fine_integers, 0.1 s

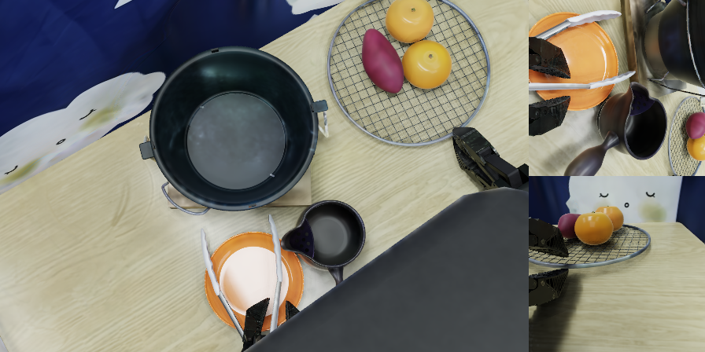R 182 -353 26, 86 -3 -52, -52 2 -86, 17. L 112 24 35, 51 -44 -74, -65 -76 0, 26. Camera 159 16 1007, 13 -8 -99, -53 -85 0
18157,-35307,2645,-15738,16286,-9144,1692,11231,2356,3481,25450,-9482,9913,2554

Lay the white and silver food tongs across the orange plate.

15951,-35313,2925,-15741,16274,-9140,1920,10977,2572,6557,25488,-9356,10086,2865
